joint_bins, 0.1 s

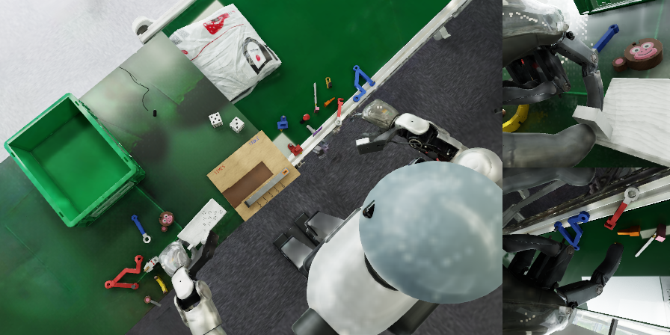R joints 29 -29 -7 -121 54 18 3, 246 -344 108, 18 18 -97, 98 -2 18, 55, tips 96 90 104, 39 161 136, 15 103 70, -4 109 76, -20 105 68. L joints -2 37 -13 -95 -39 -23 12, 349 368 66, 1 -17 -99, -100 -9 0, 9, tips 90 -113 94, 40 -130 128, 15 -101 70, -3 -112 70, -17 -107 70. Camera 246 168 1236, 14 -12 -98, -68 -73 -1

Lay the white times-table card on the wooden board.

128 128 128 128 128 128 128 152 128 128 128 128 128 128 128 128 128 128 128 128 128 128 128 124 127 124 129 126 126 125 0 128 128 128 128 128 128 128 128 128 128 128 128 128 128 128
